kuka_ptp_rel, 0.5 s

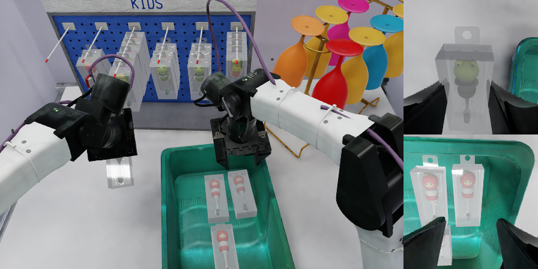R joints 38 117 104 -66 10 28, 329 -61 123, 28 -2 -96, 15 -99 6, 61. L joints -22 78 68 -45 -21 -26, 316 219 185, 63 12 -77, 18 -98 -1, 48. Camera -122 -4 751, 65 5 -76, 2 -100 -4

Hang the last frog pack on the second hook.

R: PTP_REL {A1 -0.01, A2 0.62, A3 -8.72, A4 9.36, A5 0.09, A6 0.16}
R: GRIP(60.6)
L: PTP_REL {A1 10.30, A2 -10.50, A3 -17.54, A4 25.56, A5 4.15, A6 10.57}
L: GRIP(35.3)
